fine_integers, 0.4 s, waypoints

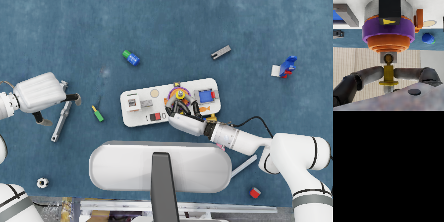R 402 3 107, 86 14 -49, -17 99 0, 12, tips 0 97 119, -16 110 148, -14 79 81, -30 80 71, -46 83 61. L 331 315 221, -40 -31 -86, 61 -79 1, 77, tips 3 73 140, 17 143 150, 18 80 82, 34 81 71, 54 79 71. Camera 199 41 1120, 15 0 -99, 1 -100 0
40231,311,10720,-1713,20819,1037,1221,-21,9706,11883,-1633,10958,14811,-1393,7916,8084,-3031,7974,7061,-4587,8311,6104,33119,31516,22149,27211,9219,-7322,7660,324,7349,13964,1728,14337,15010,1796,7963,8153,3351,8081,7063,5429,7901,7077

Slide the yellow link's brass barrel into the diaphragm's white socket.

40230,303,10716,-1651,20896,1015,2952,-101,9493,12294,-1624,11491,15003,-1392,7917,8083,-3031,7974,7061,-4592,8307,6114,33118,31499,22168,27205,9221,-7313,8151,311,7413,13927,1735,14299,15012,1796,7963,8152,3351,8081,7062,5429,7901,7076
